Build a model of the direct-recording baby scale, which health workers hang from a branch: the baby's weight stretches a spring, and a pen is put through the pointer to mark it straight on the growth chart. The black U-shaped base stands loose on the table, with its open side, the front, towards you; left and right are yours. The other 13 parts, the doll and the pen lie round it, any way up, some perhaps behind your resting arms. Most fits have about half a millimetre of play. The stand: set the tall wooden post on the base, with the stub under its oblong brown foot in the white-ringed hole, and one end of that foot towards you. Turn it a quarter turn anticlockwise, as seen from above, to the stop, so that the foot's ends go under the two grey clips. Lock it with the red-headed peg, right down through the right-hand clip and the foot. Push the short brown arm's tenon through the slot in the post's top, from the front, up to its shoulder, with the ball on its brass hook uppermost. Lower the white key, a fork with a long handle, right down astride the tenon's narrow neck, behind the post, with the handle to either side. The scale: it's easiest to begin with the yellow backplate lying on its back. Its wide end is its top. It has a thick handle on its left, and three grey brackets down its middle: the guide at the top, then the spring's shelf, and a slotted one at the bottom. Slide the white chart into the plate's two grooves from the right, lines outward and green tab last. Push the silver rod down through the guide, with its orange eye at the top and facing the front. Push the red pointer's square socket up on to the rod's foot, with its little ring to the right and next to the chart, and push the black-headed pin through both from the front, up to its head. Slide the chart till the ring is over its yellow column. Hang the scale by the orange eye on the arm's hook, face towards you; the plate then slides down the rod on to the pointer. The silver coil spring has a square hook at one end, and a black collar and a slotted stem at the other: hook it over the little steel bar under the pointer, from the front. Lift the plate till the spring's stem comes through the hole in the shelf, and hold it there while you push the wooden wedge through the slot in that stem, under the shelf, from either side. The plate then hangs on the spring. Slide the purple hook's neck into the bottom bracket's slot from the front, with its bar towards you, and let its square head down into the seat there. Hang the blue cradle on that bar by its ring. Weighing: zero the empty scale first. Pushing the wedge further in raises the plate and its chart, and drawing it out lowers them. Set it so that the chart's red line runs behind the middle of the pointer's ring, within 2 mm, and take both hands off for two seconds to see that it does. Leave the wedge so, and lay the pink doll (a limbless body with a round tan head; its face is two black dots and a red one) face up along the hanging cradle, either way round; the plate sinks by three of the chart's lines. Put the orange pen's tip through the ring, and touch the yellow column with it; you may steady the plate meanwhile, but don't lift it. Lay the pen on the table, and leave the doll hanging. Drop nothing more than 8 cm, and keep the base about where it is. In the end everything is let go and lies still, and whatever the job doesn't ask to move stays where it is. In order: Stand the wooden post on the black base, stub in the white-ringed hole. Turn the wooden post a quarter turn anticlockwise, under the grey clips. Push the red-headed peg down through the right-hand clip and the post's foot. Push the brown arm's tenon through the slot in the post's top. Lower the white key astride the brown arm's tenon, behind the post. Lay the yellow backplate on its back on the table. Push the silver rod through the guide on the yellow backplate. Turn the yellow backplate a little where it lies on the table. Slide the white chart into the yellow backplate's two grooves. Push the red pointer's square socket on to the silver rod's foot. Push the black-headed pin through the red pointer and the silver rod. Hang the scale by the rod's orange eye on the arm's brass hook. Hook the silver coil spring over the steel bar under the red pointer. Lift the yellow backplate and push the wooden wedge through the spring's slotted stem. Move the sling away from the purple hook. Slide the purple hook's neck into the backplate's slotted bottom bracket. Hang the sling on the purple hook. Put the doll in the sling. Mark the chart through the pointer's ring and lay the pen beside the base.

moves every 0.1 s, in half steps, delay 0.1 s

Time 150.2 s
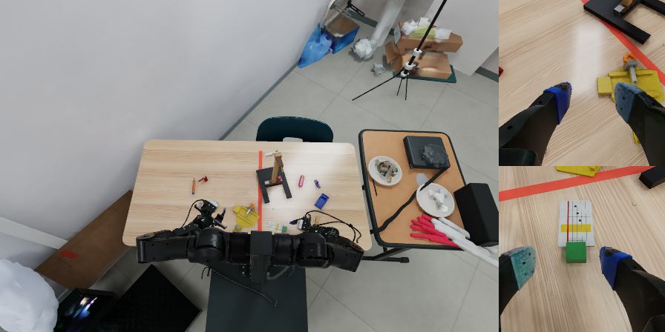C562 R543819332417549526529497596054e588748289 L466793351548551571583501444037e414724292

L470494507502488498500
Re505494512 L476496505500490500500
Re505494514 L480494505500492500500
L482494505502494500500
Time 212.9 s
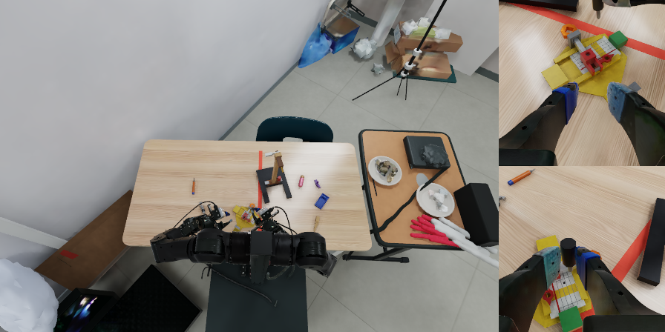C562 R497806353437523574576499565012e566765286 L477812343579552533539499408025e421743295

R462518498518488503490
R484528497508494500490
R496530498
R500524498
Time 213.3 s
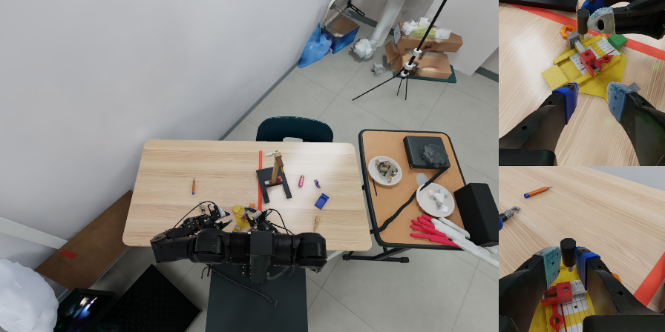C562 R493811353433516573573494568012e560767289 L477812343579552533539499408025e421743295

R498516500
R498508500
hold
hold
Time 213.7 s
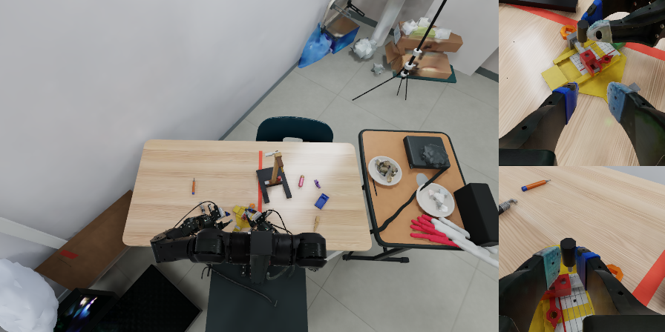C562 R493813353433517573573494568012e558768290 L477812343579552533539499408025e421743295

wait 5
R500502496
R500506492
R499510488
R497510488
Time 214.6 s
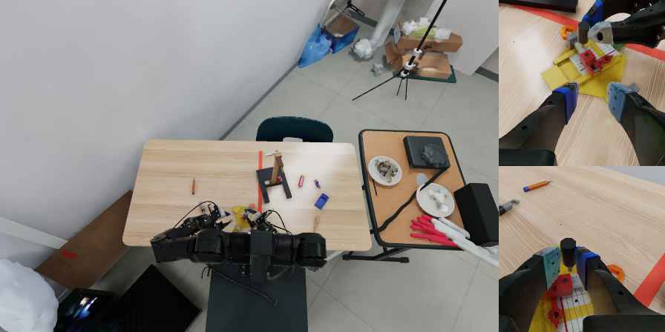C562 R493813352433516572572494569012e558768290 L477812343579552533539499408025e421743295

R498508490
R500504496
hold
hold
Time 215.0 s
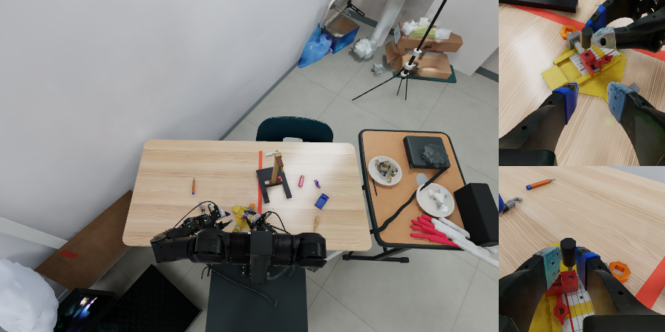C562 R492814351432516572572494569012e557768290 L477812343579552533539499408025e421743295

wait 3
R504504498
R504508498
R504506498
hold
hold
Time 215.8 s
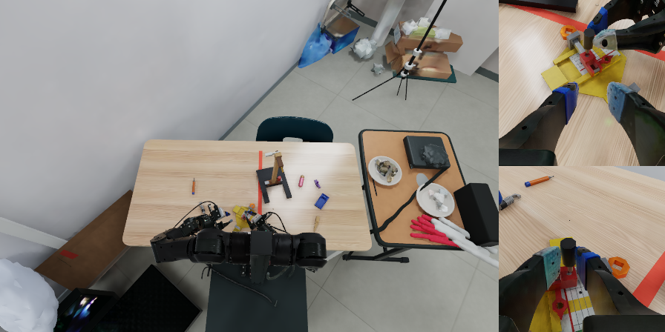C562 R493815351433516572572494569012e557768290 L477812343579552533539499408025e421743295

hold
R500500500
R498502500
R498504500
R500504500
R500504502
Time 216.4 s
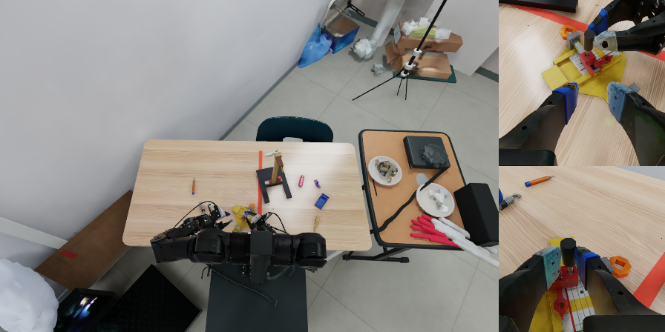C562 R493816351433516572572494569012e556768290 L477812343579552533539499408025e421743295

R500504502
R498508500
R500512502
R500510502
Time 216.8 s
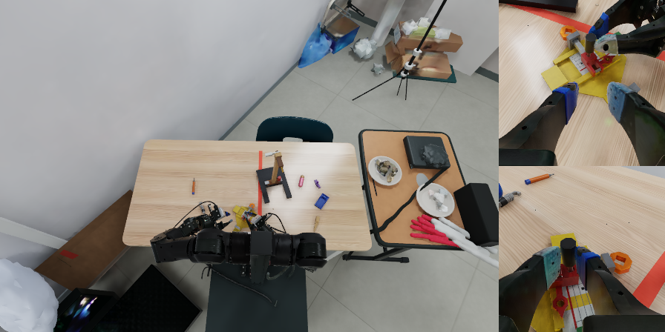C562 R493817350433516572572494569012e555768290 L477812343579552533539499408025e421743295

R500510502
R500512502
R500512502
R502516500
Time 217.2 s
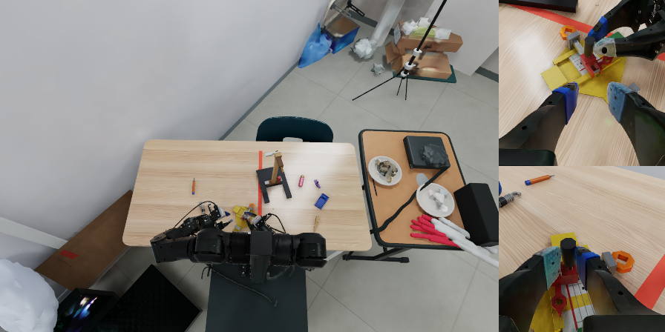C562 R492818350433514573573494569012e553769291 L477812343579552533539499408025e421743295

R502522500
R500500500500500500490
R500500500500500500490
hold
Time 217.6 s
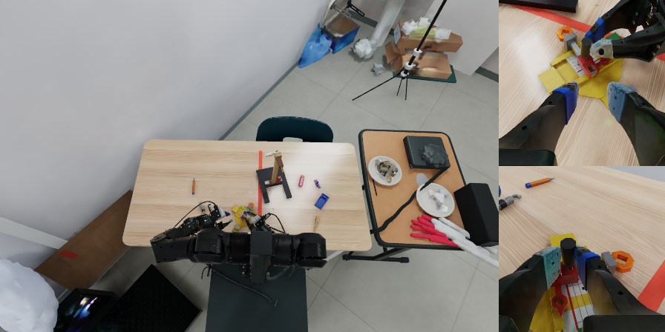C562 R492818351432512573573494569012e552769292 L477812343579552533539499408025e421743295

hold
hold
hold
R500502502496500498490
R498502502494500496490
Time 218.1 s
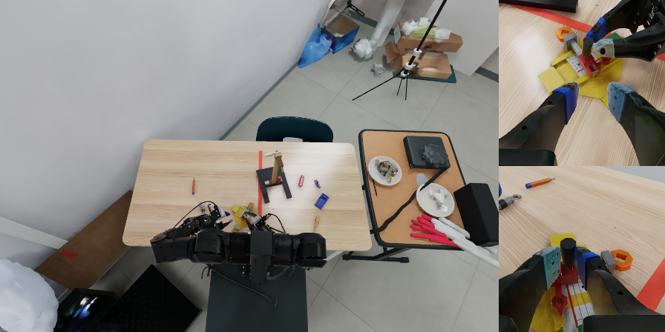C562 R492818351432513573572494569012e552769292 L477812343579552533539499408025e421743295

hold
hold
R502504500
R502510500
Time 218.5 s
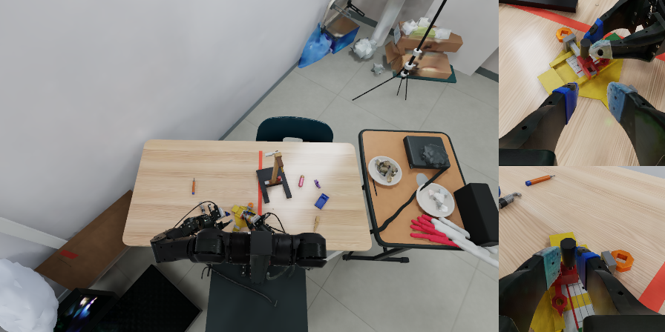C562 R491818351432514572572494569012e552769292 L477812343579552533539499408025e421743295

R502512500
R502518498
R504522500
R506524500496500494490
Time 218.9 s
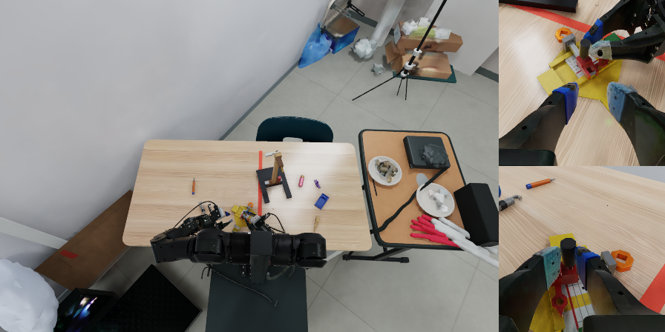C562 R491818352432511572572494569012e551769293 L477812343579552533539499408025e421743295

R500500500500500500490
R500500500
hold
hold
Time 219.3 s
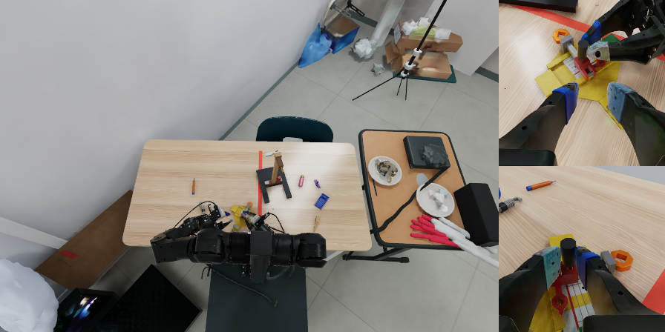C562 R490818352432511572572494569012e550769293 L477812343579552533539499408025e421743295

hold
R500502500498500496490
R498502500494500492490
R500504500494500494490
hold
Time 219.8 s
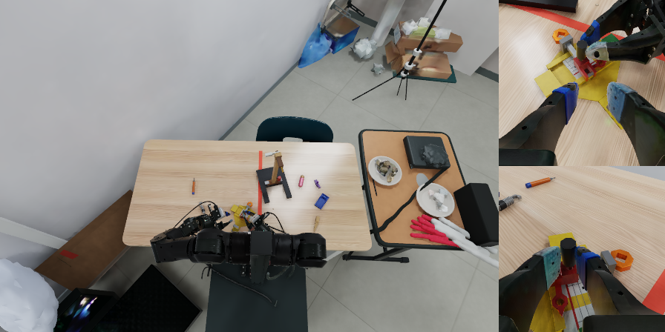C562 R490818352432514572572494569012e551769293 L477812343579552533539499408025e421743295

R500506498
R500508498
R502512500
R502516500
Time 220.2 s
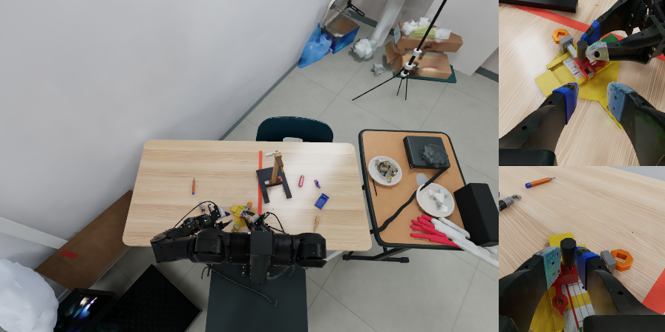C562 R490818352432513572572494569012e551769293 L477812343579552533539499408025e421743295

R504516500
R504516498496500494490
R500500500500500500490
hold
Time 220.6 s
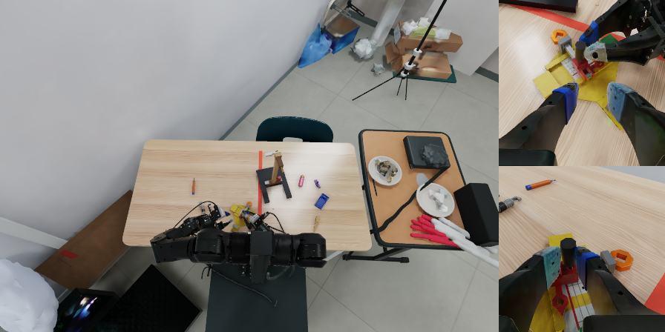C562 R490818352432512572572494569012e550769293 L477812343579552533539499408025e421743295

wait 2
R500496500
R500490500
R500484500
R498480500
R498478502
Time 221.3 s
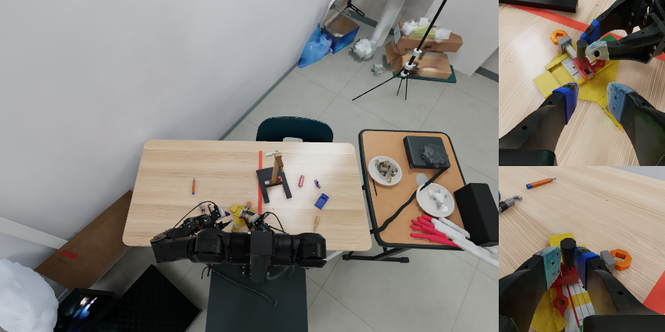C562 R490816352432513572572495569012e552769292 L477812343579552533539499408025e421743295

R498478502
R498484502
R498490500
R500494500
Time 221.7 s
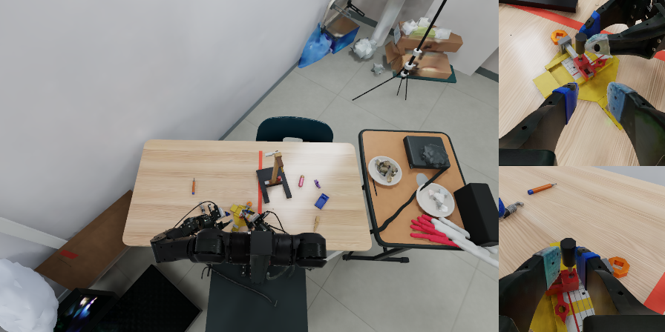C562 R490814352432513572572495569012e554769291 L477812343579552533539499408025e421743295

R500494502
R500494502
R500496502
hold
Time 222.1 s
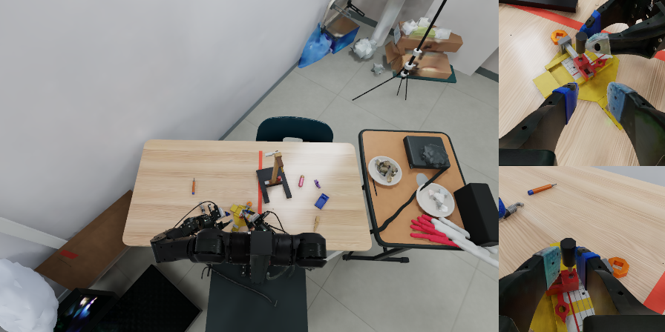C562 R490814352432513572572495569012e555768291 L477812343579552533539499408025e420742294

hold
R494470502498496496490 L484482509502484500500
R490444504496490494490 L469464515502468500500
R488462505500492500490 L460458512500464500500
R492504500 L462458512500466498500
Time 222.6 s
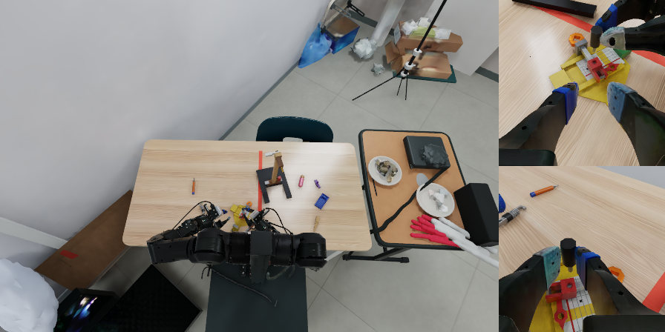C562 R489808353430516570570494571012e558768291 L472806346572550548555500417025e418737293

R498532496 L464460512500464500500
R498534498 L463458514500464500500
R498520500 L470462509500468498500
R498508500 L474468509500474500500
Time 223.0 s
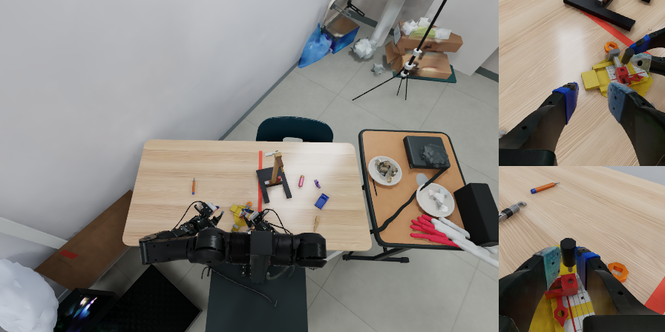C562 R489814353430517570570494571012e556768292 L464798350557550566575500434025e415728292

L480474505500480498500
L488484503500488498500
L490488500498490500500
L488486503500488500500
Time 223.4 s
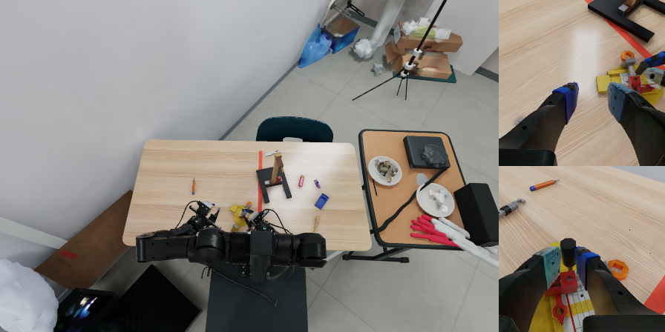C562 R489814353430517570570494571012e556768292 L461794351549550572582500443025e414724292

L490486504500490500500
L492490502500490500500
L490488502500490500500
L492490500498492500500
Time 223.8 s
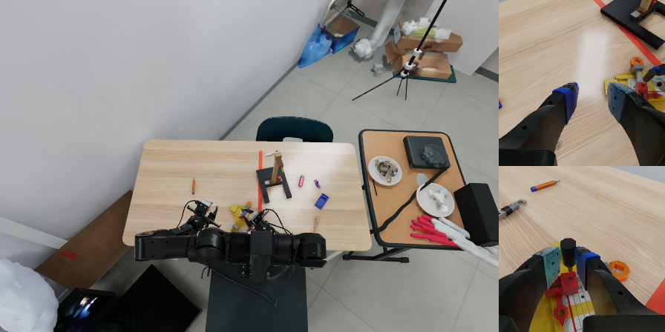C562 R489814353430516569570494572012e556768292 L459792352544549576587500450025e414721293

L490490502500492500500
L494492500500494500500
L498498498
hold
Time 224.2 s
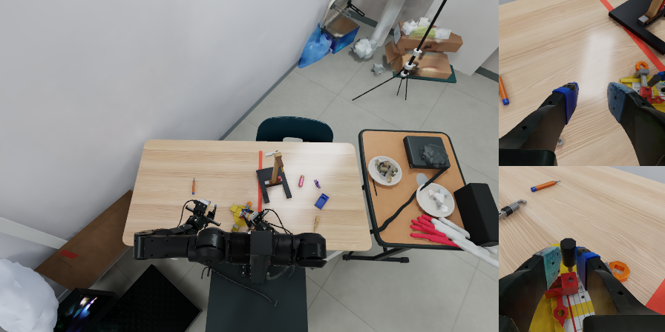C562 R489814353430516569569494572012e556768292 L458790353541549577588500453025e414720293

hold
hold
R504504498
R506510496
R506508498
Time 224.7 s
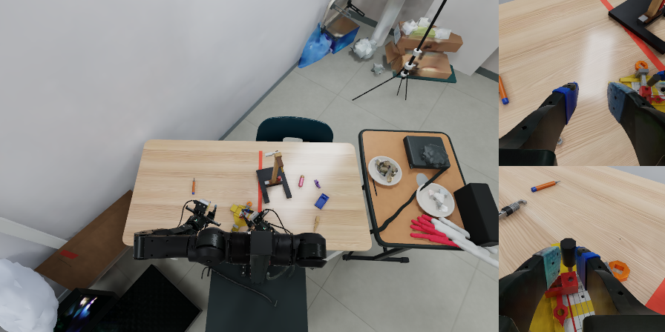C562 R490814352430516569569494572012e556768292 L458790353541549577589500453025e414720293

R502504498
hold
hold
R500504500
R500506500
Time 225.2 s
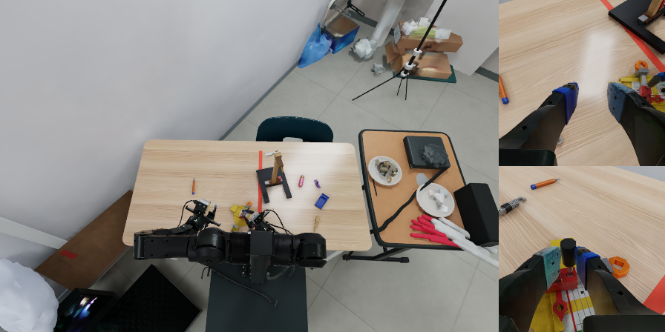C562 R490815352430516569569494572012e555768292 L458790353541549577589500454025e414719293

R500506500
R500504502
R500504500
R500504500
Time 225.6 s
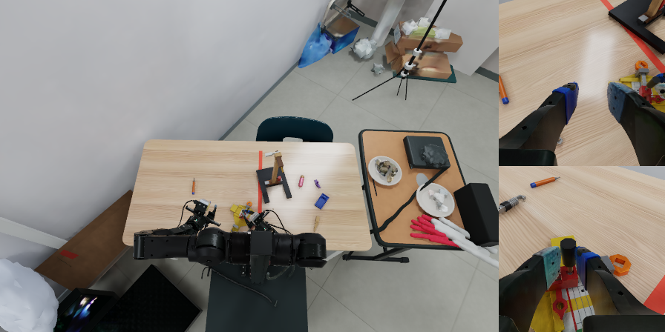C562 R490816352430516569569494572012e554768293 L458790353541549577589500454025e414719293

R500510500
R500512502
R502516500
R502516500
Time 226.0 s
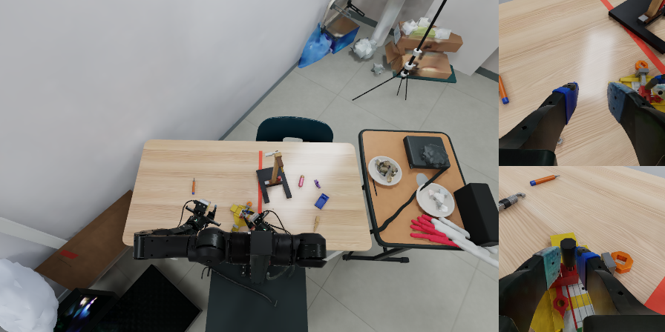C562 R490818352430516569569494572012e552769294 L458790353541549577589500454025e414719293

R500518500
R502522500
R504520498496500494490
R500500500500500500490
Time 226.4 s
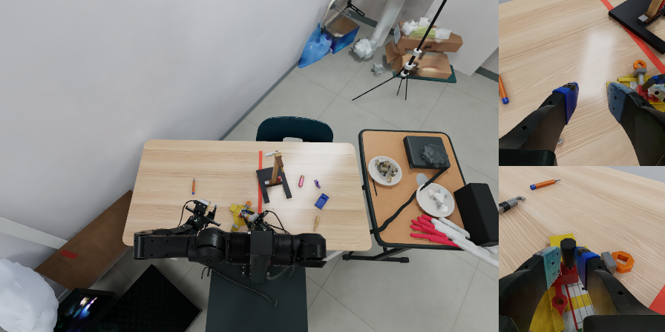C562 R489818353429512570569494572012e550769295 L458790353541549577589500454025e414719293

R500500500
hold
R502504500
R502504498
